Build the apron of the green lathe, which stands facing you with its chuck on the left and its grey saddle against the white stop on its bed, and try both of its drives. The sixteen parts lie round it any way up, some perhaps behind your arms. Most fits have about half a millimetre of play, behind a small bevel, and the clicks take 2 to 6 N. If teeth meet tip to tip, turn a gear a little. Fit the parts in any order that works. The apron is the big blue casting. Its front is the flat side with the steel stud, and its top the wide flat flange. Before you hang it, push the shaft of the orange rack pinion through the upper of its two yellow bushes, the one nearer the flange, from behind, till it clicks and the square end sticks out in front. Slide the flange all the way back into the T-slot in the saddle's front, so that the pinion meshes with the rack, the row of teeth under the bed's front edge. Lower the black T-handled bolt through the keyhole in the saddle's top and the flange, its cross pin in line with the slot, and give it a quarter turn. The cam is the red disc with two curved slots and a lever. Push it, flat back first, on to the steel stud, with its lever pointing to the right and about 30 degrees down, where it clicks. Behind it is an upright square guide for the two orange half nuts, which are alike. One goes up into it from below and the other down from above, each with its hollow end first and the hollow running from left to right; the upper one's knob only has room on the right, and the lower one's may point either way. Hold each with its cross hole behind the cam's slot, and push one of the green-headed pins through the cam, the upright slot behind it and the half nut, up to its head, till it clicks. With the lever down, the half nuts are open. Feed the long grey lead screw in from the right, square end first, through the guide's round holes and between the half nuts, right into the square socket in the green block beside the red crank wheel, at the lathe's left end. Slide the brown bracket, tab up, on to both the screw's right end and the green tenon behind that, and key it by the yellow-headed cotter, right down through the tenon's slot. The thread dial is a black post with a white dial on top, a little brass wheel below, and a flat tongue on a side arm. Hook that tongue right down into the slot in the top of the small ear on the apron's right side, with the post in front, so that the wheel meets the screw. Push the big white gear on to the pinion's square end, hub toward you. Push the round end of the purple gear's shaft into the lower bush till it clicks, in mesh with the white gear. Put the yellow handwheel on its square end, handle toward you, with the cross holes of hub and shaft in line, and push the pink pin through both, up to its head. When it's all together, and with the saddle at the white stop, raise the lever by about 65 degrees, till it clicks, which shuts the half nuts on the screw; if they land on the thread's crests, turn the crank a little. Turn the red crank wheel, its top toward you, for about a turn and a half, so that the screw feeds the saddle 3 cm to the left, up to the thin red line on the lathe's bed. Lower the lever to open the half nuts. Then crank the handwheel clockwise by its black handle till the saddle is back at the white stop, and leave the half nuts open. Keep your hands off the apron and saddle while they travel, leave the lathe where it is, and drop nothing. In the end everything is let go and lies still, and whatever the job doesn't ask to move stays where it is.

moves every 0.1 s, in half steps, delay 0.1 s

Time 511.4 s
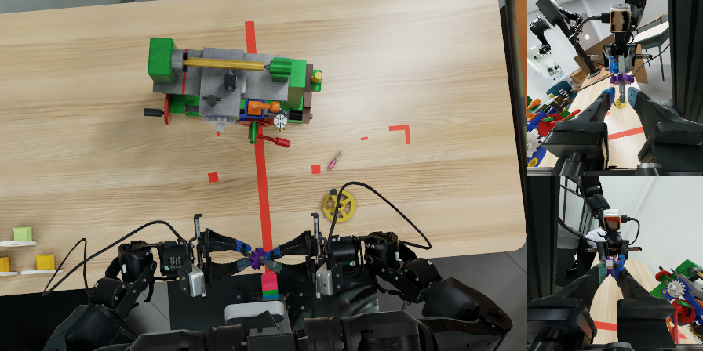C585 R500803236400501490491459591009e588779209 L495810238600506502499543410021e422780195

L482504502
L482502500
L480502502
L480502502
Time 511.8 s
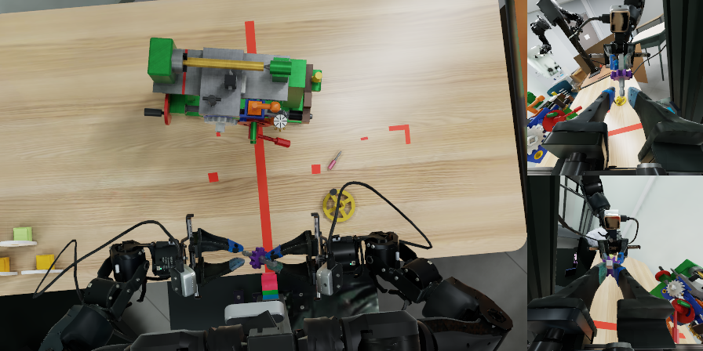C585 R500803236400501490491459591009e588779209 L492810238600506502499543410021e421779195

L480502500
L480504500
L488504501
L492504501
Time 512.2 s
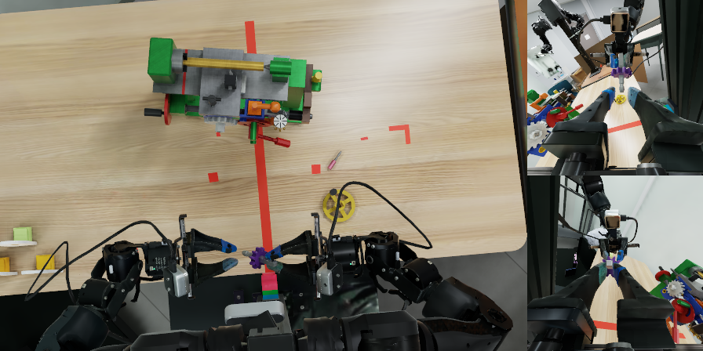C585 R500803236400501490491459591009e588779209 L490810238600506502500543410021e421778195

L496502502
L496502502
L496502502
L496502502
L496502500
hold
